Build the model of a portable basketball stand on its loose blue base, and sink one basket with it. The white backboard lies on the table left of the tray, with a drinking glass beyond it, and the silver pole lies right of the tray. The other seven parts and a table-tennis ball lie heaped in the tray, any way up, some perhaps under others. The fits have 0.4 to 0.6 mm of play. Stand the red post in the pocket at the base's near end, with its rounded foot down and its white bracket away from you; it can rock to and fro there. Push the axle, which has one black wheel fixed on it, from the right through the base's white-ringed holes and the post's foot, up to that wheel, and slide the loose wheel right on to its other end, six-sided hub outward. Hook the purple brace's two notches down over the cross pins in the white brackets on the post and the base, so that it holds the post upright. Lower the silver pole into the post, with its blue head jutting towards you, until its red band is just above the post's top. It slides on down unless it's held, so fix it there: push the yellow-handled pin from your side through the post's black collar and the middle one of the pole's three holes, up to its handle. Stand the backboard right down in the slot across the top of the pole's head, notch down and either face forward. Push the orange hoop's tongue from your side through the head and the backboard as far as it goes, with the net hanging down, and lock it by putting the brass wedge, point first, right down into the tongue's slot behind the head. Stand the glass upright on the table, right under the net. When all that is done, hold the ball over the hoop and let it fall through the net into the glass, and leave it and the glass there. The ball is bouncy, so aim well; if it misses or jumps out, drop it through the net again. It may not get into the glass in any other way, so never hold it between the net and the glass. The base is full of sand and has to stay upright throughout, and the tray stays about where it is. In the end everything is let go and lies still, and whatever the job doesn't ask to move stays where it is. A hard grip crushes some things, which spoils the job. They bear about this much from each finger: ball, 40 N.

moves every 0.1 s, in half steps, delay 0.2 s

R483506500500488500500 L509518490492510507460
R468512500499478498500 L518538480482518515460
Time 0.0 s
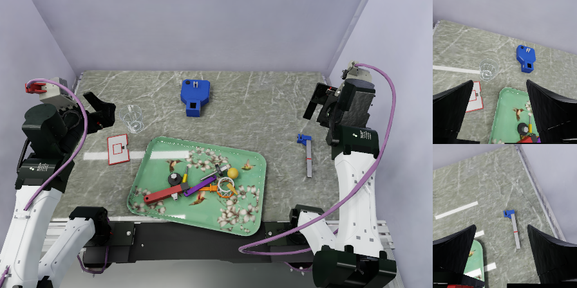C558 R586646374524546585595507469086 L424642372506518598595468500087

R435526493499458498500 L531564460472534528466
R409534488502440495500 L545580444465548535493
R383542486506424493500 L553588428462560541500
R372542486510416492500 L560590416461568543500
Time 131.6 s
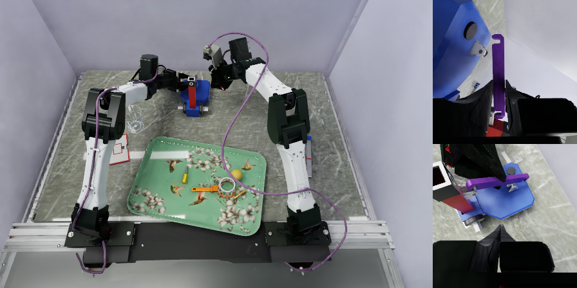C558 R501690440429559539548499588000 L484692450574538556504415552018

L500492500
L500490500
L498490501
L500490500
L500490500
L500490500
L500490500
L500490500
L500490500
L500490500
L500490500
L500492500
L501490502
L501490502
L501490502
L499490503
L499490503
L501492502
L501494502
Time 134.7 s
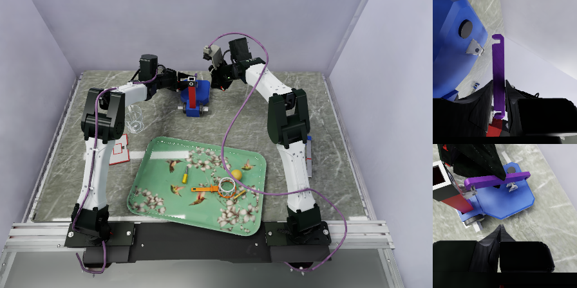C558 R501690440429559539548499588000 L484691450574536557503413550018

L494514496
L496506500
L496502501
hold
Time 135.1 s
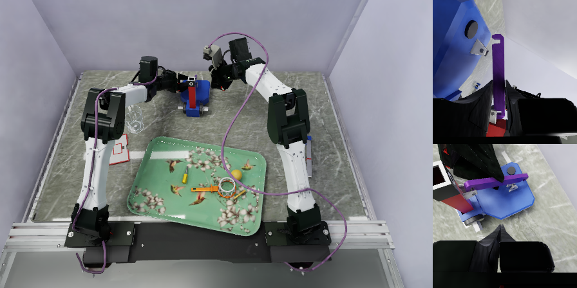C558 R501690440429559539548499588000 L484692449574535557503413550018

L498504501
L498504501
L498504501
hold
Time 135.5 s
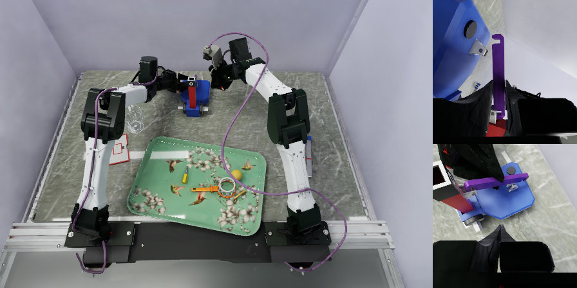C558 R501690440429559539548499588000 L484692449574535557503413549018

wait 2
L502504499506500500490
L507508495513502499490
L506506493515502500490
L504502494515500500490
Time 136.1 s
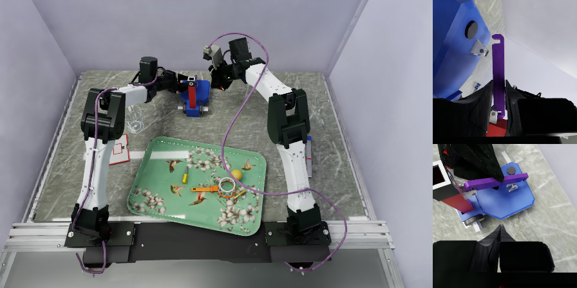C558 R501690440429559539548499588000 L484692449574534557503413549018

L502496495513500501490
L503492492511500500490
L503492490507502502490
L504494488507502502490
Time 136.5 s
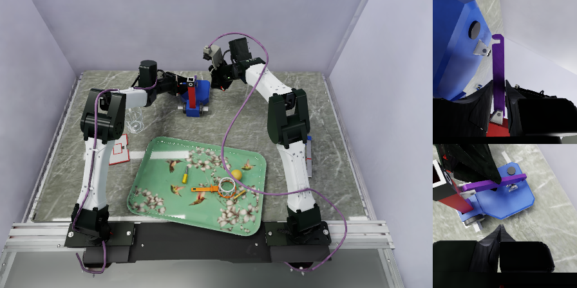C558 R501690440429559539548499588000 L484693448574531559502410544018

L504494488
L503494486
L503498490501502502490
L503500492496500501490
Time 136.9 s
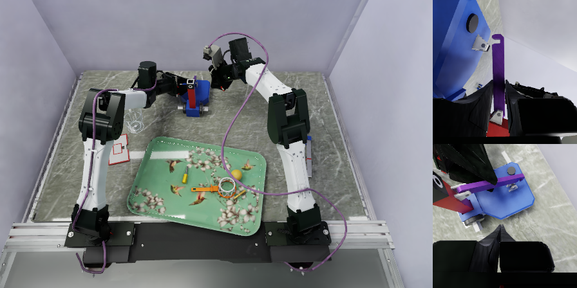C558 R501690440429559539548499588000 L484692446574530560502410543018

L503502497
L502506495492500501490
L502508495492502501490
L502510495492502501490
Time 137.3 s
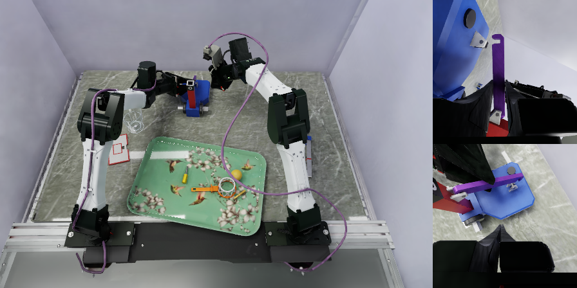C558 R501690440429559539548499588000 L484691445574530560502409542018

L503510497492502501490
L503508497494502500490
L503506497
hold
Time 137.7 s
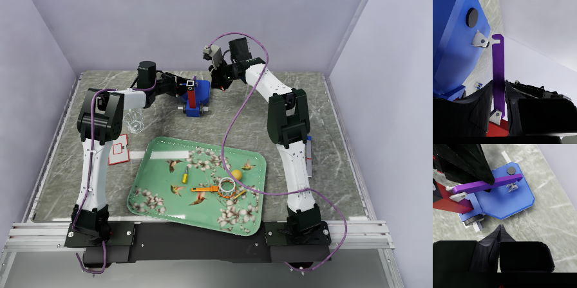C558 R501690440429559539548499588000 L484692445574531560503410544018

hold
hold
L502502499
L504502499
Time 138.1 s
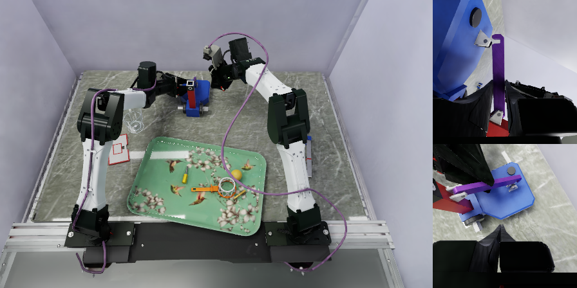C558 R501690440429559539548499588000 L484692445574532559503411545018

L504502499498500501490
L504502500
hold
hold
